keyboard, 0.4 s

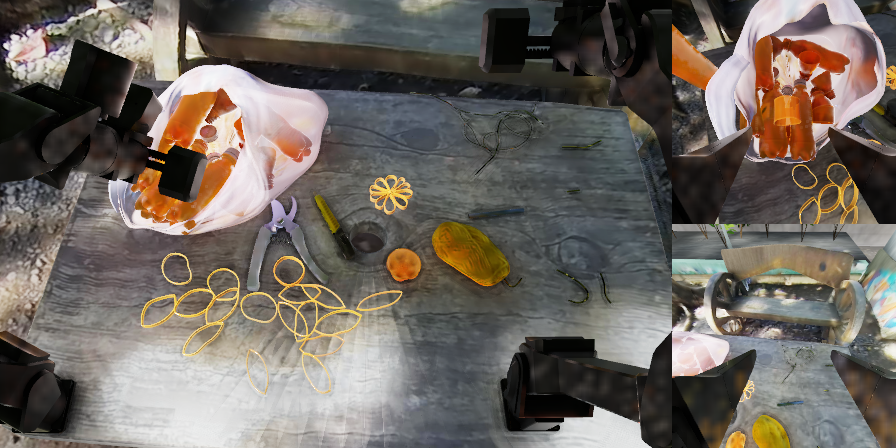R 241 425 487, -2 62 78, 100 1 2, 86. L -241 591 430, 18 86 48, 94 -1 -35, 86. Camera 718, 0 87 50, 100 0 0

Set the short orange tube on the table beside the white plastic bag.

L> d1 f4 w2 x1
